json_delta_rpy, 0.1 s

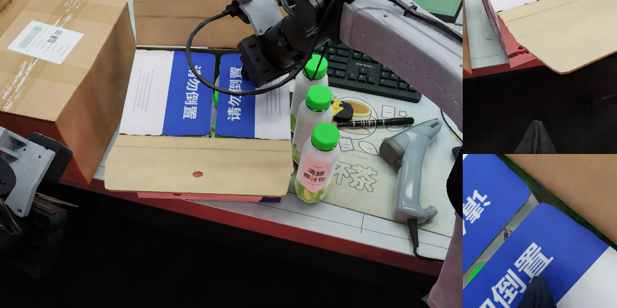R 386 -64 199, 32 44 -84, 59 -79 -19, 0. L 137 169 248, 55 -41 -72, -50 -86 10, 0. Camera -121 -6 751, 54 -3 -84, -6 -100 0

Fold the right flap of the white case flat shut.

{"right": {"position": {"x": 0.2, "y": 0.4, "z": -4.4}, "rotation": {"roll": -0.1, "pitch": -0.1, "yaw": -0.1}}, "left": {"position": {"x": -4.8, "y": -15.2, "z": -1.5}, "rotation": {"roll": 0.8, "pitch": -0.4, "yaw": 0.1}}}
